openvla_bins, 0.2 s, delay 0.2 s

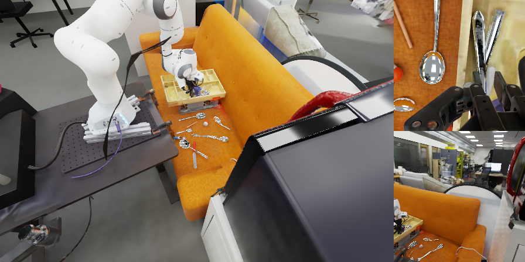R -40 -266 1284, 0 59 81, -34 -76 55, 21. Camera 1038, 0 -58 -81

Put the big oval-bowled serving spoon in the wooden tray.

128 122 115 128 129 130 63
